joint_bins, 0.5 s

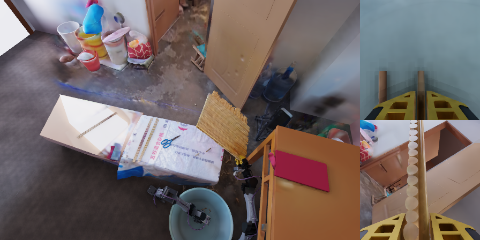R joints 27 117 118 24 -26 -54, 487 -68 520, 52 76 38, 14 -52 84, 17. L joints -85 113 61 0 1 -1, 35 -69 22, 3 -62 -79, -100 -9 3, 6. Camera -134 70 1772, 45 28 -85, 52 -85 0

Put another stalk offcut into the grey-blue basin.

128 128 128 128 128 128 0 128 128 128 129 129 129 70
